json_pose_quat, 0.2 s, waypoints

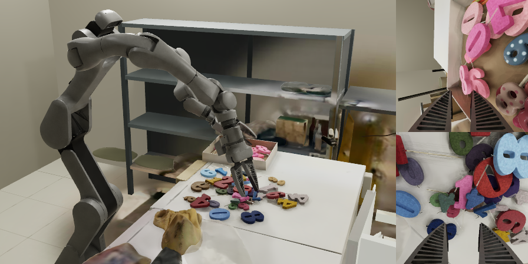R 690 -214 65, 39 -21 -90, 48 88 1, 60. L 574 307 58, 86 14 -50, -49 -8 -87, 37. Camera 1018 -1670 832, -32 88 -34, 94 34 0
{"right": {"position": [0.690, -0.214, 0.065], "rotation": [0.221, 0.242, 0.943, -0.054], "gripper": 0.060}, "left": {"position": [0.574, 0.307, 0.058], "rotation": [0.383, -0.660, 0.559, -0.324], "gripper": 0.037}}

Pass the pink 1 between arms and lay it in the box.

{"right": {"position": [0.690, -0.214, 0.060], "rotation": [0.220, 0.241, 0.944, -0.054]}, "left": {"position": [0.574, 0.307, 0.059], "gripper": 0.038}}
